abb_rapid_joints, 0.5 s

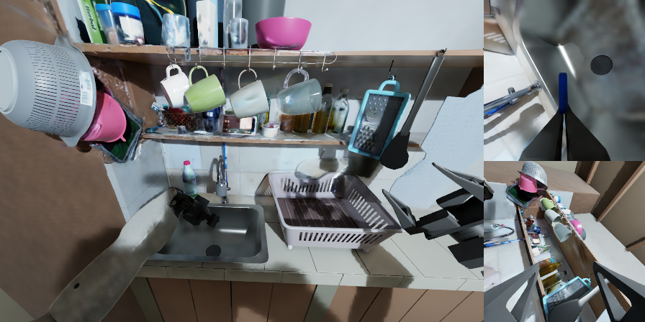R joints 18 -46 -25 133 11 30 3, 425 -267 562, 51 69 51, -27 -44 86, 89. L joints 31 38 -28 -96 -43 -8 69, 690 205 215, 51 -32 -80, -65 47 -60, 3. Torso joints -380. Base. Camera 145 59 742, 90 0 -44, 1 -100 1
T_ROB_R: MoveAbsJ [17.7,-46.3,-24.8,133.4,11.4,30.2,2.9], vmax, fine, tool0;
T_ROB_R: g_MoveTo 89.3;
T_ROB_L: MoveAbsJ [31.3,37.8,-27.6,-96.4,-42.8,-7.5,69.4], vmax, fine, tool0;
T_ROB_L: g_MoveTo 2.7;
Set_torso [-380.0];
Set_base [0.0,0.0,0.0];

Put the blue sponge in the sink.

T_ROB_L: MoveAbsJ [32.5,33.1,-32.3,-89.8,-44.7,-10.0,67.4], vmax, fine, tool0;
T_ROB_L: g_MoveTo 0.0;
Set_base [-0.2,0.0,0.0];
